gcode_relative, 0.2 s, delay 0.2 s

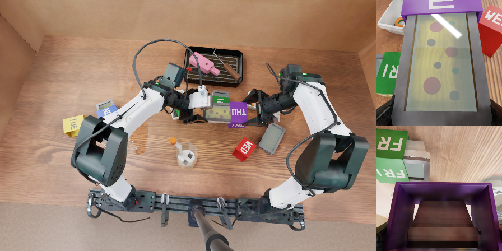R 317 -161 157, -2 65 -76, -100 -3 -1, 81. L 315 -13 150, 1 -78 -63, -100 0 -2, 70. Camera -19 39 858, 37 1 -93, 6 -100 1

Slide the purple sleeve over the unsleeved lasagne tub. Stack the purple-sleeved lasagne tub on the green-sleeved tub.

T1 G91 G1 X-0.6 Y8.5 Z-0.8 A-0.3 B-0.3 C0.0 S40.2
T2 G91 G1 X-0.3 Y0.3 Z-0.5 A0.0 B-0.1 C0.2 S29.3
